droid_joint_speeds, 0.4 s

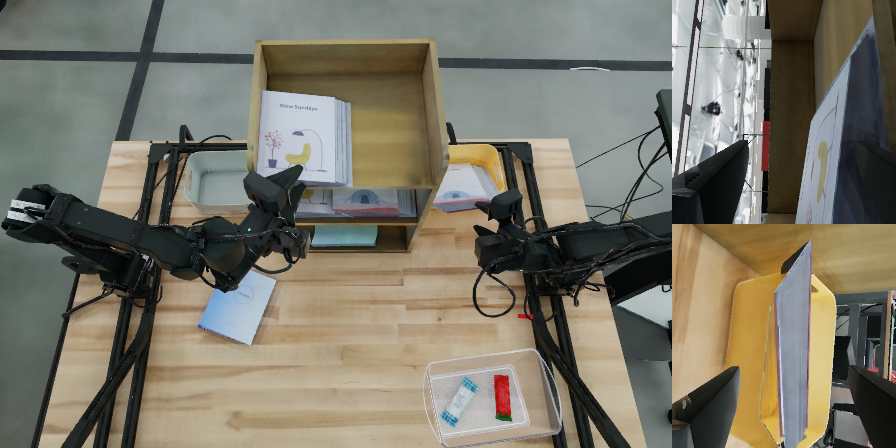R joints 8 35 19 -39 53 -32, 116 -295 135, 74 46 -49, 50 11 86, 56. L joints -13 83 62 19 -69 89, 74 77 372, 83 -56 0, 0 -1 -100, 55. Camera -304 10 1029, 41 1 -91, 0 -100 -1

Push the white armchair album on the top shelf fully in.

[0.00, 0.00, 0.00, 0.00, 0.00, 0.00, 0.31, 0.06, -0.02, -0.02, 0.00, 0.06, 0.00, 0.31]
